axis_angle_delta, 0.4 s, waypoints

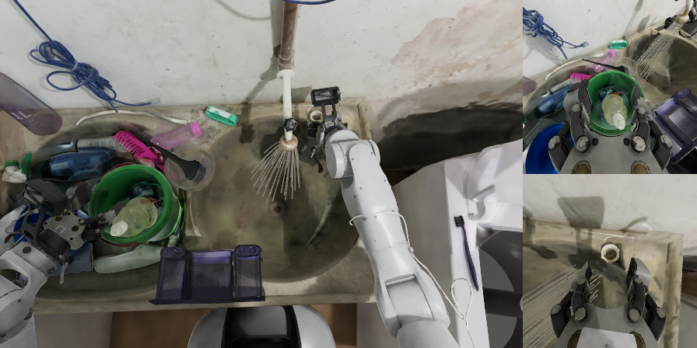R 644 -185 49, 73 10 -68, 13 -99 0, 66. L 394 324 219, 79 -45 -42, -50 -87 1, 69. Camera 239 -2 854, 30 -1 -96, -3 -100 0

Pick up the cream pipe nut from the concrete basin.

right position: 3.1 0.5 -3.0; rotation: 0.07 0.96 -0.28 0.3; gripper: 6.1
left position: 0.0 0.0 0.0; rotation: 0.84 -0.32 -0.45 0.1; gripper: 6.9
